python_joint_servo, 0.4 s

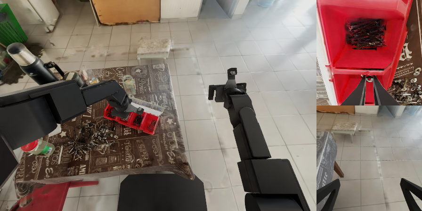R joints -7 8 1 -85 -1 -1 35, 612 -267 188, 83 -8 -55, -2 -99 13, 99. L joints 47 -22 -81 50 3 -57 -25, 538 193 49, -1 -1 -100, -96 28 1, 12. Torso joints 0. Base. Camera 219 25 704, 50 0 -87, 0 -100 0
right.servo_j([-0.115, 0.147, 0.018, -1.482, -0.019, -0.017, 0.615])
right.gripper.move(0.099)
left.servo_j([0.822, -0.391, -1.405, 0.881, 0.044, -0.987, -0.433])
left.gripper.move(0.012)
torso.move(0.000)
base.move(0.000, 0.000, 0.000)

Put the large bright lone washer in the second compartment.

left.servo_j([0.838, -0.355, -1.489, 0.811, -0.062, -0.969, -0.290])
left.gripper.move(0.000)
